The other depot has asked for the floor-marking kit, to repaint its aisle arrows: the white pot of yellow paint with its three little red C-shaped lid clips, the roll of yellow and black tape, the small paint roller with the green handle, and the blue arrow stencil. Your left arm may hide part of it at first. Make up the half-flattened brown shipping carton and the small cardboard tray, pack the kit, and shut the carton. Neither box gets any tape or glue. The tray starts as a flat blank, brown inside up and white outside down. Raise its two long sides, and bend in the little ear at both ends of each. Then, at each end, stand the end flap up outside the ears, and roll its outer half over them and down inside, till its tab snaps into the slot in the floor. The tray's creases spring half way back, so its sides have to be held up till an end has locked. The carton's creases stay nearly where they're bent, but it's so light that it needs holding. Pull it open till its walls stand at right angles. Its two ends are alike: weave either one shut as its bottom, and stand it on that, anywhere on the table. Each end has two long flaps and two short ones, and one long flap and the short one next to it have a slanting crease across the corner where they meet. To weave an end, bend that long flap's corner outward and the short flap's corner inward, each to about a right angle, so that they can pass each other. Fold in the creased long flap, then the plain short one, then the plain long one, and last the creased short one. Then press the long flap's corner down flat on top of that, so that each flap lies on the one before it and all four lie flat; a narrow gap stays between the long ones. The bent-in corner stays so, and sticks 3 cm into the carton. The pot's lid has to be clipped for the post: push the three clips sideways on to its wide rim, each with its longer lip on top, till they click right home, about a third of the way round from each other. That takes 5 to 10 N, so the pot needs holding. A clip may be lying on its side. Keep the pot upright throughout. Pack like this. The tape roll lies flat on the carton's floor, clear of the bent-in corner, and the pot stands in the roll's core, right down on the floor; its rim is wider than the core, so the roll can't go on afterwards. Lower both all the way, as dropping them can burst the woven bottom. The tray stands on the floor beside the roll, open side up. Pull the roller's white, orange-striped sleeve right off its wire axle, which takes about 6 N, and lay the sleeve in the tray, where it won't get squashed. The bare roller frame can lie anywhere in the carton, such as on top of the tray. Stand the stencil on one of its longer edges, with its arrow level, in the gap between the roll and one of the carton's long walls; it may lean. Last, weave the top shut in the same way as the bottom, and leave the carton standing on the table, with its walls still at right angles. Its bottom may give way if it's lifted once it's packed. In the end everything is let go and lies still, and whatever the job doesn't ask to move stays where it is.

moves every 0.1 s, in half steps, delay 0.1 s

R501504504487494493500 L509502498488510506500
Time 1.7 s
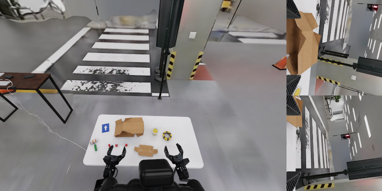C546 R565760363476497597596514524108e580749217 L454768362519514597597482484108e453746217

R502508509473488485500 L515504497478520514500
R506498510471484483491e609492519 L517494498478526517500e383488518
R506494512471484483491e619496536 L516494500476526517500e372486532
R502498511472482481488 L519498498475526519500
R503492513473484482492 L516494500478526517500
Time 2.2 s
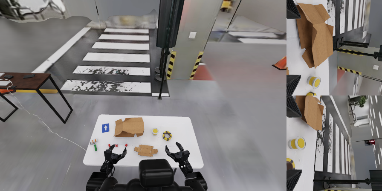C546 R565765364465528589594510534099e597749225 L459770361534539586594488468108e434746224

R507496514472486481492 L516494500478526517500
R507494516473484482494 L514494501478526517500
R508490518473484482492e557516626 L516492504478526517500
R508492518473486482494 L513492505478524517500e429498619
R512494521473486482491 L513490505479524518500e434486626
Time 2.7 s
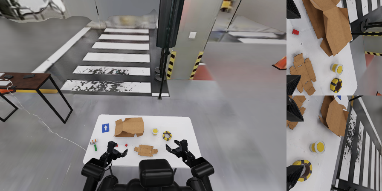C546 R566767365460558571589508544089e612751250 L464771360545562564586490449108e416747246

R508496520473486484494 L511496505478526517500
R506496520473484484491e595420633 L518498504478526515500
R516504518468486480494e603388624 L519498506480524516500
R516508518466486480491e579384621 L521502505480526516500e442422610
R516510518465488482494e550392612 L516508504478526515500e450412601
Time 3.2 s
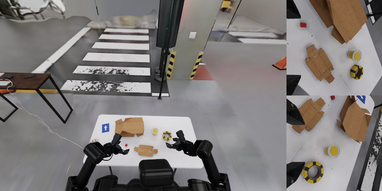C546 R565768367461579547583509555078e625739281 L469772359547579539573489432108e405739276

R511512517469490485491 L519510504480526514500
R501514513472490487493 L523512505481526512500
R497514512474490488490 L526516504483526511500
R498514510474492488493e494420572 L525518506485526511500
R494516507474492490490 L532522503488528509500e510450566
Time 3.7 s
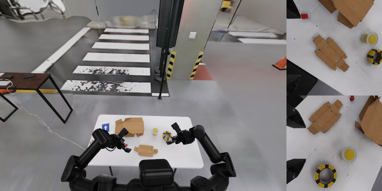C546 R565772370466592521579515559065e629719303 L476776359546588514557483419108e401724297

R494516509476496490493 L536526506488530508500e512452562
R484518507477498493490 L535532508491528504500
R485522505479498493492 L543536510494528501500
R481524502482500496489 L550544507497530497500
R479526503484504498492 L551548512499530496500
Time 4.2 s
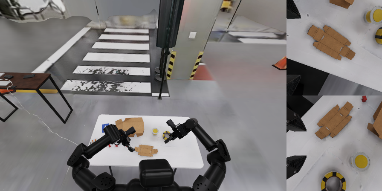C546 R561777371471596502579522557052e623708316 L487783362546589496534478409108e406718310

R484518500490504500495e485478519 L532534505498518498500
R484516500494504501491e495474513 L531534507501516494500
R482518500494506501492 L544542514507520489500
R476522497491508502494 L547550509505520489500
R472526498495512505490 L548550507503520486500
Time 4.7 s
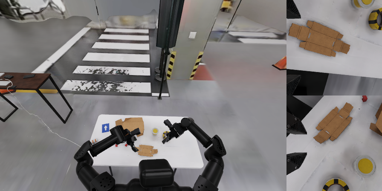C546 R556782371470595496581528551041e619706320 L498793365551586490515480403108e411721314

R468530497497514505492e502500498 L549552511505520487500
R467532490497514505494e505500497 L545554508505520489500
R463532491500516508490 L547552509505522487500
R457536490502520511491 L549554511505522487500
R455540483500520510493 L547554511505520487500
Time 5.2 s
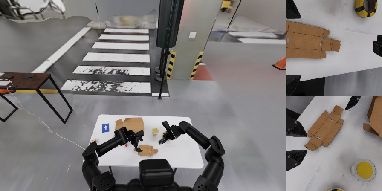C546 R546789370462593501586534538028e620709318 L510805368559579484494485401108e419727317

R448540486501524513489 L525532506501510494500
R442542487505526515491 L504514501
R453534483504520511493
R453534483502520511490
R451532491503522513491
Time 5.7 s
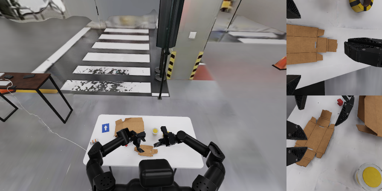C546 R533798369454588513588543521016e622719311 L514809369560578482489486402108e424730319

R454536485502520511494
R474520490501512506500
R478514491501508506491
R476514499503510507491
R475516492501510506495
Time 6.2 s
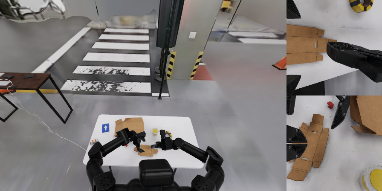C546 R526804367451584521587548510000e622725307 L514809369560578482489486402108e424730319

R477512493501508504500
R482510496501506504500
R482508496501506504500
R484506496501506504500
R484506496502504502500
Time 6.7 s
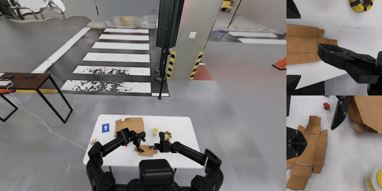C546 R522807366449582525586551505000e621729305 L514809369560578482489486402108e424730319

R486508497502504502500
R488504497e496516491
R495502497e498512491
hold
hold
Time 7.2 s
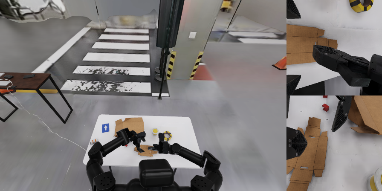C546 R520808366448582526585552504000e619732304 L514809369560578482489486402108e425731319

hold
R481522504 L506524499
R461544508 L514548501
R450556505 L517564496
R455558506 L517564498
R468552505 L511554498
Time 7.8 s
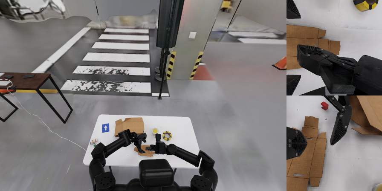C546 R512817368448582526585552504000e613737306 L517819370560578482489486402108e430734319

R477548503 L507546497
R491532502 L500538498
R498518500 L500536498
R502510500 L500520500
R500508498 L500508498
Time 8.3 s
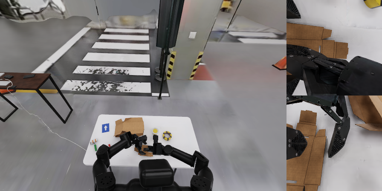C546 R509824369449582526585552504000e607740308 L517828369560578482489486402108e435738319

R498506498
R498506500
R498506498 L501500488
R500506498e498508491 L499500477
R503506497 L494500480504500499500
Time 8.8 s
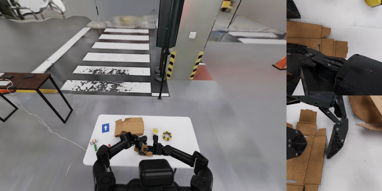C546 R509824369448581526585553504000e607740308 L518828367560578482489486402108e434738318

R503506497 L494496488509500498500
R503506497 L496496489510500500500
R503506497 L497496487508500500500
R503504497 L497498485506500499500
R503504497 L495500485506500499500
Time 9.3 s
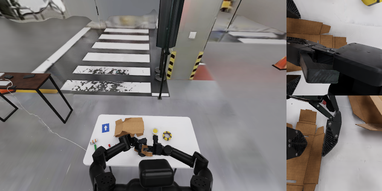C546 R508824369448581526585553504000e606741307 L518827366561578490489495401108e428738315

R503504497 L497510493517500498500
R503504497 L500522502530500497500
R503504497 L493510503521500499485e483512474
R503506497 L487490501506502499485e485504484
R502506498 L489486504496500499484
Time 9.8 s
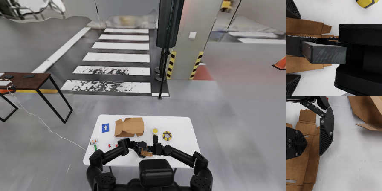C546 R508824369448581526585553504000e606741307 L517827367562578501489511401101e424739311

R502504498 L493492503489500502490
R503504497 L495494505487498503489
R503504497 L494494507489498504491
R503504497 L496492509491498502490
R503504497 L497490512492498500492
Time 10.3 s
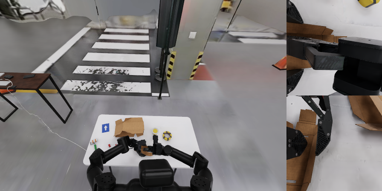C546 R508824369448581526585553504000e607740307 L516826366561579493488500401090e425739312

R513476497499502494500 L495492513498498500478
R522448495499504487500 L491494510502498500480
R510450500500502492500 L491498504502500500484
R515458495500504490500 L491504502502500500483
R539464480498506481500 L491508502500500500486
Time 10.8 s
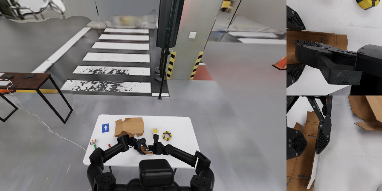C546 R514819366458587526590543500000e610739306 L515824368562578493488500401070e425738313

R547470472499506479500 L489512502500498502480
R544482471501504480500 L492512498500498502487
R537490472500504484500 L493512494500500502491
R519492482500502492500 L495508495
R515492487499502494500 L497506497498500502490
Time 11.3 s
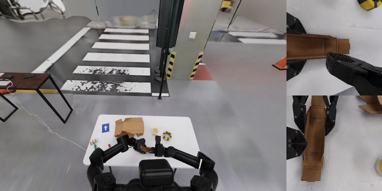C546 R525815360475593526596527496000e615737304 L514825369562579494489501401051e425738313

R518494486500502492500 L497504497498500500491
R518494486500502492500 L498504498498500500492
R513494487499500494500 L497504497
R512494492501500496500 L497504497
R510496494501502496500e502506490 L498504498
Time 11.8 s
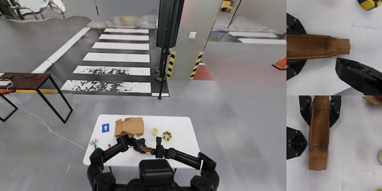C546 R530815356482595526598520494000e616737303 L514825369562578493489500401050e425738313

R508496494501502496500e500508490 L498504498
R505492495500502498500 L498504498
R507492495501500496500 L498504498
R504492499 L498504498
R497494503 L498504498
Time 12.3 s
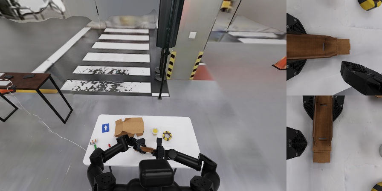C546 R533815354487596525599516493000e617737301 L514825369562578493489500401050e425738313

R497494503 L498504498
R497494503 L498504498
R497494503 L498504498
R497494503 L498504498
R497496503 L498504498
R499498504 L498504498
L498504498
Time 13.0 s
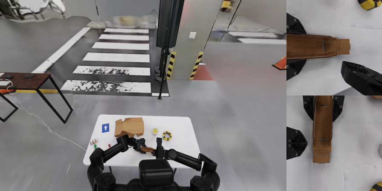C546 R533814355486596526598516493000e617738301 L514825369562578493489500401050e425738313

L498504498
L498504498
L498504498
L498504498
R500530502 L498504498
R501560504 L498504498
R503550497 L498504498
R506522518 L498504498
R504504546 L498504498
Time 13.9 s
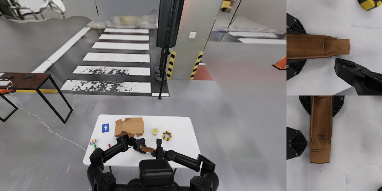C546 R533822356486596526598516494000e615738302 L514825369562578493489500401050e425738313

R507474541 L498504498
R507446522 L498504498
R504458538 L498504498
R504482564 L498504498
R504494552 L498504498
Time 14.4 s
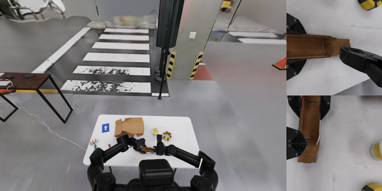C546 R534816367486596525598516494000e614736306 L514825369562578493489500401050e425738313

R505500548e480502516 L498504498
R503508556e473502520 L498504498
R506528546 L498504498
R505544522 L498504498
R500534475 L498504498
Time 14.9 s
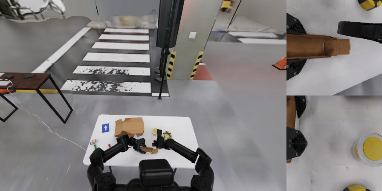C546 R535820377486595527598517493000e610736310 L514825369562578493489500401050e425738313

R494516447 L498504498
R501476459500500502500 L498504498
R509448478499498504500 L498504498
R536456488502498511500 L498504498
R556478480502496517500 L498504498
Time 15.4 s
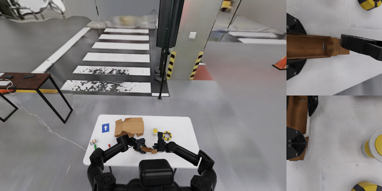C546 R537815370482595526598520494000e616735304 L514825369562578493489500401050e425738313

R563498476501496513500 L498504498
R557504476501496515500e553482449 L498504498
R557508474501494521500e552478444 L498504498
R547510482501498513500 L498504498
R516532491502498511500 L498504498
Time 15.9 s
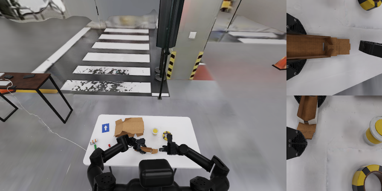C546 R553816364469591527594533498000e628730295 L514825369562578493489500401050e425738313

R488556497502496519500 L498504498
R484546498498498516500 L498504498
R466516498499498512500 L498504498
R456484502502496511500 L498504498
R466474505500498510500 L498504498
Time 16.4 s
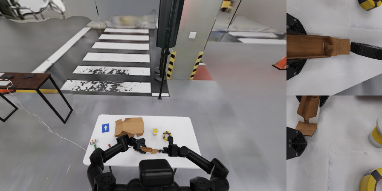C546 R546822364456586527589545502000e627732293 L514825369562578493489500401050e425738313

R466470505501498506500 L498504498
R461472508 L498504498
R456482504501498506514 L498504498
R458488505502498511510 L498504498
R472506504502500511529 L498504498
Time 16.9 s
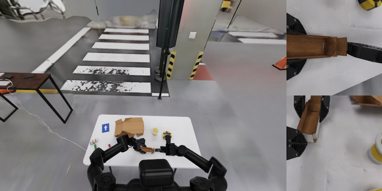C546 R537817365450583526586551503008e625733295 L514825369562578493489500401050e425738313

R481518502502500509522 L498504498
R482520500499498512528 L498504498
R476516499500496516518 L498504498
R476508499501494521523e489516493 L498504498
R474500496502494525516 L498504498
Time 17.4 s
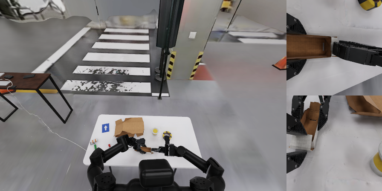C546 R531820365438574526578562507044e623736295 L514825369562578493489500401050e425738313

R473494502502496517512 L498504498
R472494504501498506506 L498504498
R470490505499500504496 L498504498
R474490504500500502495 L498504498
R493498505500502498476 L498504498500500502514
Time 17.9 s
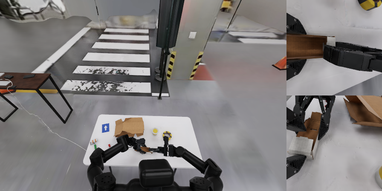C546 R525819366432569525573568509052e620738295 L514825369562578493489500401050e425738313

R507504504499502494478 L498504498
R508504502498504481482
R502502500496506472492 L502496500500500498495
R489496502497508470495 L502496502502500498491
R491496502497508470500 L502496502502500500492
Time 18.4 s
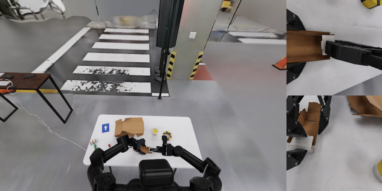C546 R527820366449582526585553503029e618739297 L514826368561579493489500401058e425738313

R488496499498506471500
R489498502498506471500
R490500500496506472500
R490500500498506475500
R492502500497506477495e458518515
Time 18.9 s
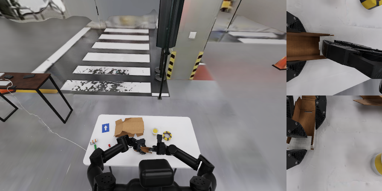C546 R527821367474593526596528496028e610742302 L514826368561579493489500401055e425738313

R494504501497506477495e456518514
R496504501498506475494
R496504501498506475500
R498510500497506477493
R502514500498506481494
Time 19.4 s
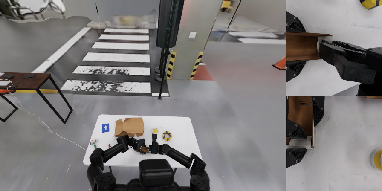C546 R527822367497597525599506490021e600745306 L514826368561579493489500401055e425738313

R502514498497504485495
R506512499497502493491 L500500500500500500487
R510510500498500498492 L500500500500500500487
R515506499500500500491e515488507 L500500500498500500490
R513504497500500500494e517486508 L500502498498500500492
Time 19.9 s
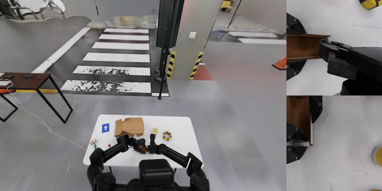C546 R528825366502597524599501489009e597746308 L514826368561579493489500401051e425738313

R510500500 L498502500500500500492
R508502500 L498502502500500500492
R508502500
R506502499
R506502499
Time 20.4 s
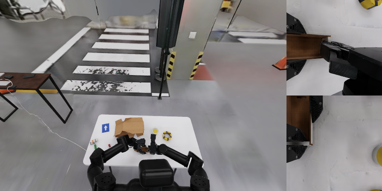C546 R528824366502597524599501489009e598744308 L514826368562579493488500401051e425738313

R506502499
R506502499
R506502501
R506500501
R506500501
R504500501
R504500501
R504500501
R504500501
R504500501
R504500501
R504500501
R504500501
R504500501
R500500502500500498511
R496500501500500498511
R496476501500500500509 L496500501
R491452502
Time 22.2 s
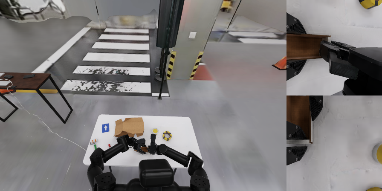C546 R529824366504597523599498489019e599744309 L514826368562578492488500401051e426738313

R490436506 L500502502500500500514
R492436506 L502502500500500500505
R488450506505490505500e522468521 L506502499500500500515
R483464502506480508500e526464522 L511500498500502498511
R487482503507472506508 L494476499500502498511
